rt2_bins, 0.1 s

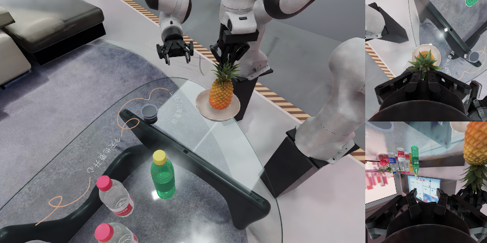R 401 -134 248, 26 97 0, -97 26 1, 58. L 251 -55 233, -1 3 -100, 96 -28 -2, 11. Camera 624 417 666, -24 -56 -79, -92 40 0

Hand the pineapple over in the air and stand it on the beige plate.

0 128 128 128 128 128 128 82 128 128 126 128 128 128 254
